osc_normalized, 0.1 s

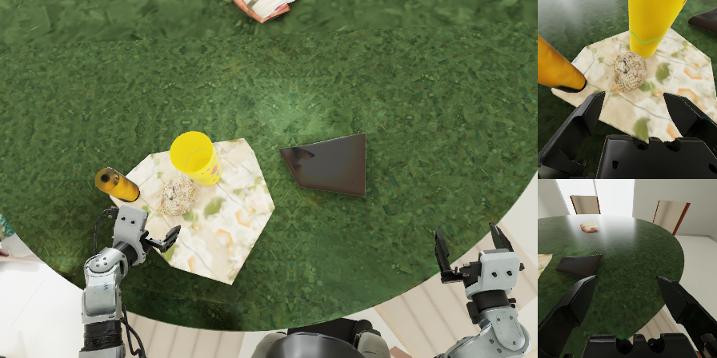R 308 -204 160, 93 27 -26, 27 -96 -2, 82. L 243 368 66, 71 -15 -69, -18 -98 3, 81. Camera 145 24 866, 27 16 -95, 19 -97 -11

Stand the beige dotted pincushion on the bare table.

[0.000, 0.000, 0.000, 0.000, 0.000, 0.000, -1.00, 0.011, 0.000, -0.005, 0.000, 0.000, 0.000, -1.00]
